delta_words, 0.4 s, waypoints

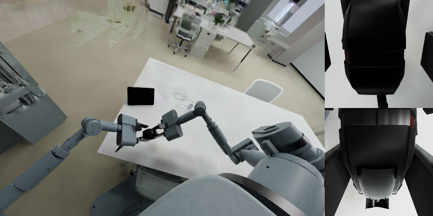R 127 639 258, -55 83 -11, -19 0 98, 44. L 75 630 248, 82 55 16, 18 1 -98, 76. Base. Head -34 60. Camera 803, 22 79 57, 96 -27 0

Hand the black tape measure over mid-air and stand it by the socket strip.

R close 9 L left 11 up 10 near 3 tipaway 0 open 12 E500500
